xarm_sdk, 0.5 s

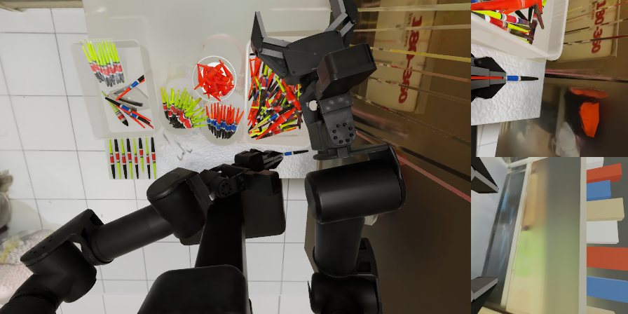R 461 -221 279, 96 15 -24, 15 -99 0, 107. L 150 -206 34, 3 -76 -65, -100 -3 0, 4. Camera 344 -122 699, -26 4 -96, -13 -99 0
right.set_servo_cartesian([461.1, -220.7, 279.5, -179.0, -76.1, 7.6])
right.set_gripper_position(850)
left.set_servo_cartesian([149.7, -205.6, 33.6, 179.9, -49.6, -87.9])
left.set_gripper_position(28)

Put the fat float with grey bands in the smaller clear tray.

left.set_servo_cartesian([164.3, -84.3, 93.6, 180.2, -49.6, -90.7])
left.set_gripper_position(0)
